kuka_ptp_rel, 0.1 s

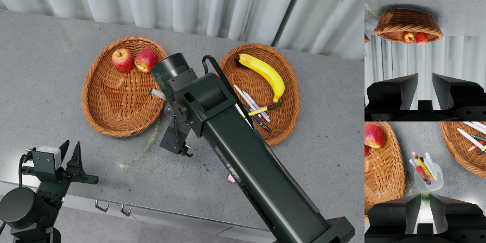R joints 39 119 121 -68 12 -125, 397 37 199, 43 8 -90, -25 -95 -21, 13. L joints 20 38 8 18 20 5, 284 292 159, 98 0 -19, 0 100 -1, 24. Camera 93 10 775, 42 5 -90, 14 -99 1

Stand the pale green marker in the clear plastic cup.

R: PTP_REL {A1 0.22, A2 1.56, A3 2.51, A4 -1.01, A5 0.99, A6 -3.79}
R: GRIP(0.0)
L: GRIP(25.1)
